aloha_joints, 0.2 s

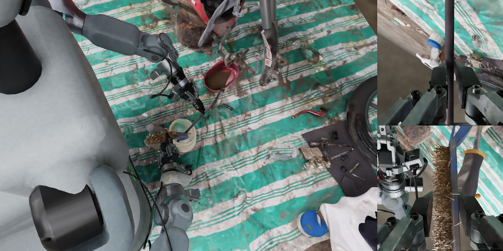R joints -80 36 -17 108 138 -24 -5, 197 5 246, 28 91 -32, -65 -7 -75, 28. L joints 56 -42 13 -91 129 -19 -33, 377 46 212, 24 -84 -49, 71 50 -50, 10. Camera 125 -316 1150, 17 33 -93, 89 -46 0
[0.971, -0.738, 0.227, -1.593, 2.249, -0.336, -0.571, 0.10, -1.400, 0.629, -0.293, 1.878, 2.417, -0.413, -0.084, 0.28]

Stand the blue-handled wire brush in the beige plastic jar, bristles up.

[0.971, -0.738, 0.227, -1.593, 2.249, -0.336, -0.571, 0.00, -1.366, 0.689, -0.309, 1.779, 2.387, -0.453, -0.102, 0.00]
